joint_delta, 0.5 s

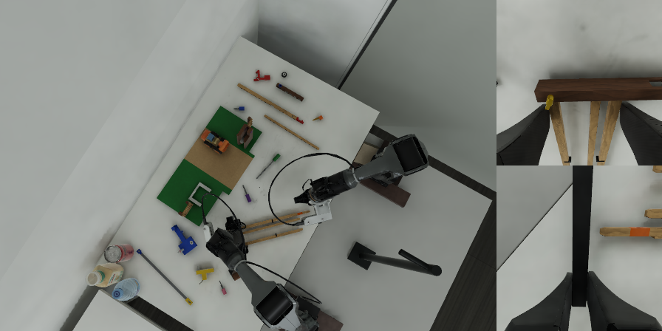R joints 52 93 -50 3 52 -85, 159 -90 50, -1 0 -100, 72 69 -1, 12. L joints -17 113 -73 -17 63 -52, 304 152 28, -21 -19 -96, 70 -72 -1, 65. Camera 291 131 1440, 8 -14 -99, -86 -50 0

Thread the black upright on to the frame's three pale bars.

R545529513497453541488 L500500500500500500460
